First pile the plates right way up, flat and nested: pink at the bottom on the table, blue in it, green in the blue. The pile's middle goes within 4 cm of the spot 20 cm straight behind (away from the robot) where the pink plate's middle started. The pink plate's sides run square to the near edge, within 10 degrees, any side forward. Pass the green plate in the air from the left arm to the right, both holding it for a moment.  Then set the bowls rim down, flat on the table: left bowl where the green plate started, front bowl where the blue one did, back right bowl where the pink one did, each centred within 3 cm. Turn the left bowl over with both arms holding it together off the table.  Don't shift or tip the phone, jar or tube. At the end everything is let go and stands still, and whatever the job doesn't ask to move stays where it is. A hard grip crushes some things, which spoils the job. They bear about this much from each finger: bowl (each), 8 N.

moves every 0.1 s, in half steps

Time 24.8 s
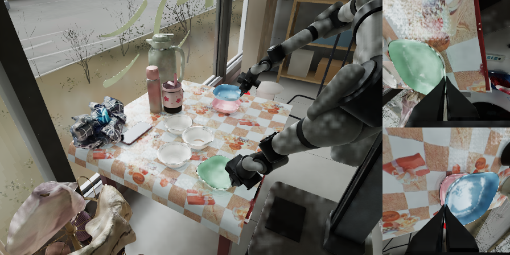C536 R562644518470594513414467540002e651551513 L536659388478594526561534429002e569541329

R500514511 L498474506
R497510507 L501480503
R497510507500504500499 L501482503
R498510506 L501484503
R497510503 L503484503
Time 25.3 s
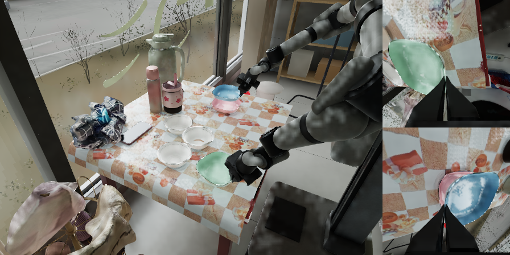C536 R561646519470594514415467542002e651553513 L535654389477594526561534429002e570539329

R502512505 L503486503
R501512507502504501499 L503486503
R499508502 L502490501
R498506499 L502492501
R499504502 L502496501
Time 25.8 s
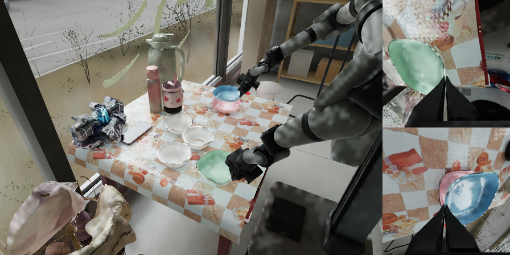C536 R562647520470594514416467543002e651553513 L536653389477594526561534429002e571538328

R499504502 L502496501
R499504502 L501496503
R500504500 L501496503
L502496501
hold
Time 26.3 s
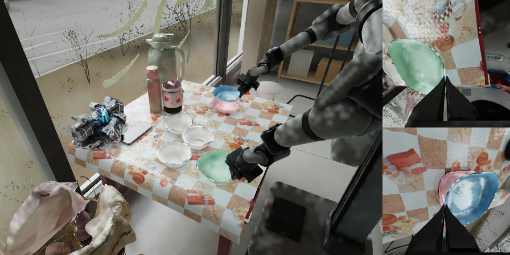C536 R561647520470594515416467543002e650554513 L536652389477594526561535429002e571537328

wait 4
R502506501
R502510501
R503512499497498501499
R501512498
R500510500
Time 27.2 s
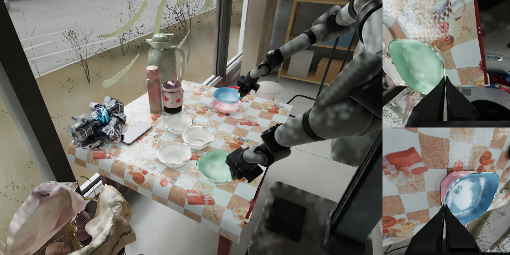C536 R562650520470594514416467543002e650555513 L536652389477594526561534429002e571537328

R499508502
R496506498
R494508498
R496510498500498504499
R496510498
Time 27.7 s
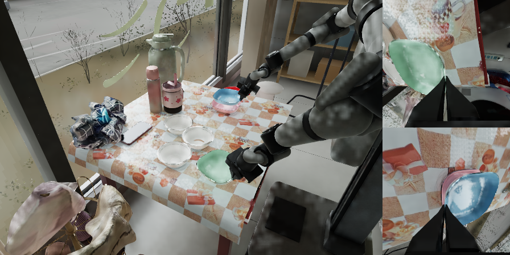C536 R563652521469594514417466543002e650556513 L536652389477594526561534429002e571537328

R499510497
R497506501
R494506498
R494506498
R496510498
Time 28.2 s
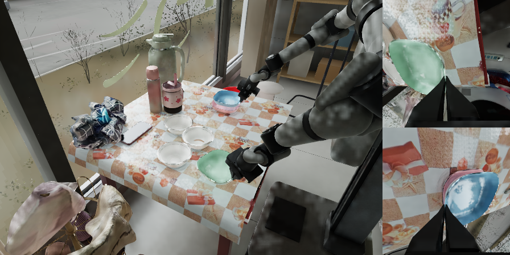C536 R563655521469594514417466543002e650558512 L536652389477594526561534429002e571537328

R496510498
R496510498499498502499
R495506496
R496506498
R496508498
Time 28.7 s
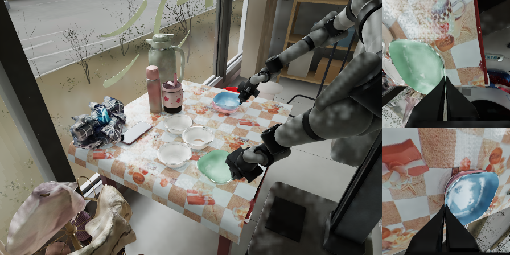C536 R563658521468594514417466543002e649560512 L536652389477594526561534429001e571537328

R496510498
R495510496
R494508498
R496508498
R499508497
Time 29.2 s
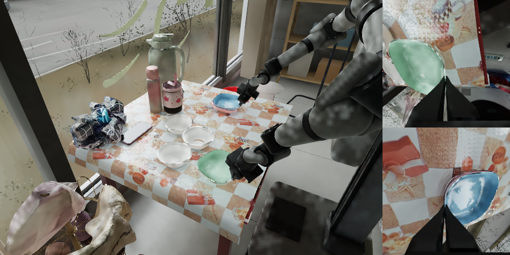C536 R563660521468594514417465543002e649562512 L536652389477594526561534429001e571537328

R499510497
R499510497
R499510497
R499508497
R500500500500500500499
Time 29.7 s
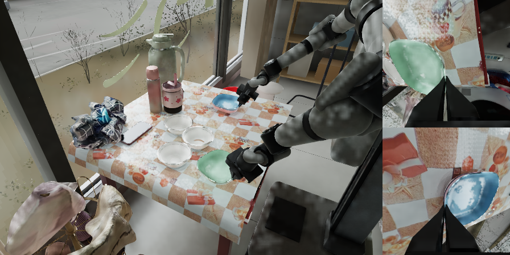C536 R562661521467593514417464543002e648563512 L536652389477594526561534429001e571537328

R500500500
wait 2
R501500498500500500514
R501500498500500500513
R501500498500500500512
hold
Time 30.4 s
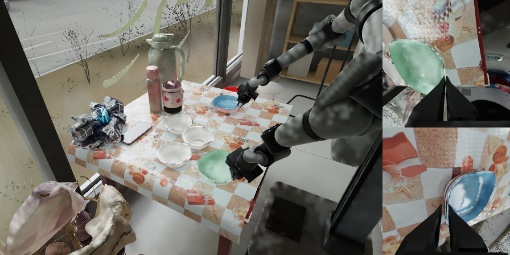C536 R562661521467593515417464543013e648563512 L536652389477594526561534429001e571537328

hold
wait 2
R504490500
R507478499
R513452495
R520436498
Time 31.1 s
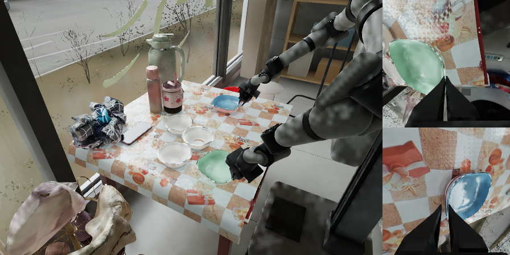C536 R564656519467593514417464543014e650559512 L536652389477594526561534429001e571537328

R520434499502500501520
R521442502501500498520
R515468500499500497513
R507488503
R502498501
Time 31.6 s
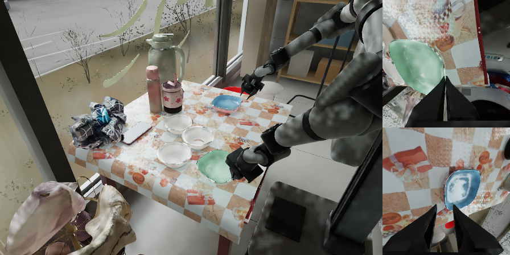C536 R566647519467593515417464543034e655552513 L536652389477594526561534429001e571537328

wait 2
R503490486500484500500 L502492527500516500500
R503480471500468500500 L505486552502532501500
R502472462502460501500 L503480568503540503500
R499468465502462501500 L506482571501540503500
R502468464503462499500 L499478571501540503500
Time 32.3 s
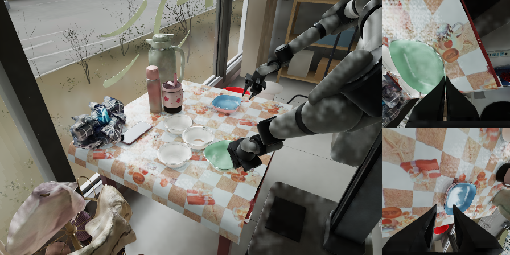C536 R567643512465593505409464520034e658547512 L539649401486594531541534415001e569538330

R501470466503460499500 L497478570503542503500
R502470464502460501500 L497480566503540503500
R502470464502462501500 L501482565501540503500
R504472463503462499500 L501480567501540503500
R502472464502460501500 L500480569501542503500
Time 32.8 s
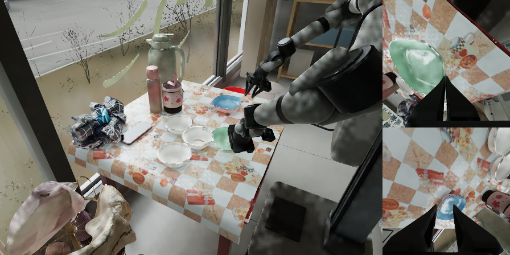C536 R568637502465593494407464488034e660542512 L541645416498594535509535407001e563540336

R502472464502460501500 L500480569501540503500
R504472465503460499500 L502482570501540503500
R502470464503460499500 L502480570503542503500
R502470462502460501500 L502480570503542503500
R500470463502460501500 L502480570501540503500
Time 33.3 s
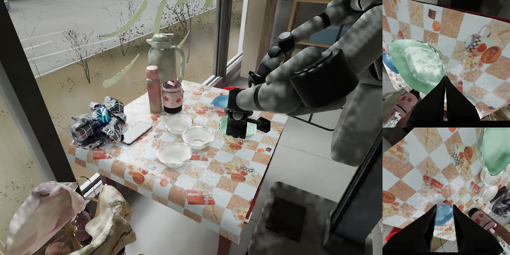C536 R570632494469594484415466460034e660539511 L542641430509593535480536409001e557543345

R499470465502460501500 L504480571501540503500
R496472466502464501500 L503482566503536503500
R497476471502468501500 L503484555502532501500
R498482478502474501500 L503488545502526501500
R497488490502486501500 L497492529501514503500
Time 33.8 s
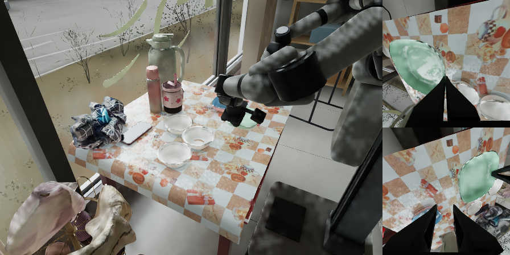C536 R570626485475594476430465437034e658538511 L544637444518593531454536419001e551547357

R497490492502488501500 L498492525501512503500
R499490491502486501500 L497494523502512501500
R497490490502486501500 L494492526501512503500
R499490493502490501500 L498492521502510501500
R498492495502490501500 L499492519502508501500
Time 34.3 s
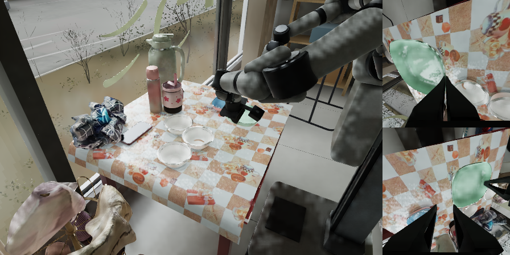C536 R570624483477594474436465431034e657538511 L544636448521593529446536424001e550549362

R498492495502490501500 L497494518502508501500
R498494495502492501500 L497494518502508501500
R497494497502492501500 L497494518502508501500
R497494497503492499500 L498492516502506501500
R496494498502494501500 L497494512
